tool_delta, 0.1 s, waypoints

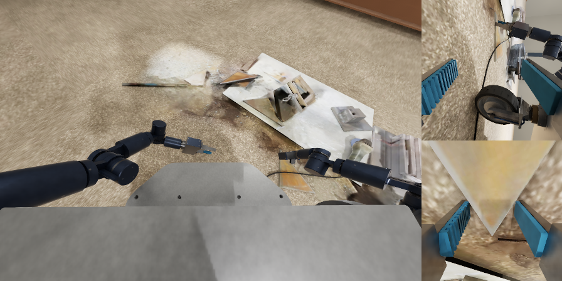R 493 861 309, -3 95 31, -99 1 -11, 44. L 9 738 288, 94 34 -8, 33 -94 -9, 62. Base. Camera 879, 1 90 44, 100 -1 0

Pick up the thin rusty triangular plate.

R502508499499500496456 L500500499502501501499 B500500500
